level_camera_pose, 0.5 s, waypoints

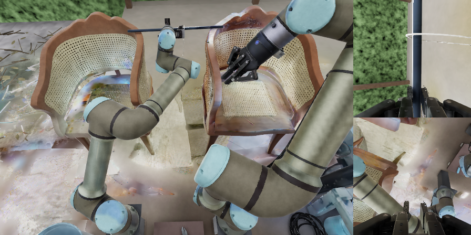R 161 448 470, -54 84 -1, 30 18 -94, 20. L -61 594 1034, -2 38 93, 2 93 -38, 15. Camera 1409, -2 82 57, 100 2 0
R540612368446584499530518406020 L485648509498538593502593462015

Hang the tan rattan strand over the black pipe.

R540612368445584498530518406020 L485650509498538593502593462036
